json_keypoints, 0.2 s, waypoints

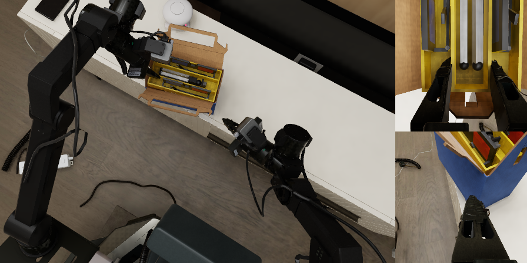R 450 63 143, 23 92 -33, 97 -24 1, 0. L 481 281 143, 17 -50 -85, -96 -27 -3, 36. Camera 277 43 869, 15 9 -98, 51 -86 0
{"right": {"points": [423.3, -47.0, 181.8, 440.8, 65.5, 142.5, 460.2, 60.7, 142.7]}, "left": {"points": [461.1, 341.0, 245.3, 454.4, 273.7, 142.3, 508.2, 288.9, 144.0]}}

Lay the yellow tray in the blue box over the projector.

{"right": {"points": [423.4, -47.0, 182.0, 440.9, 65.4, 142.6, 460.3, 60.7, 142.8]}, "left": {"points": [461.9, 331.4, 240.3, 460.9, 275.0, 132.2, 501.6, 286.5, 134.2]}}
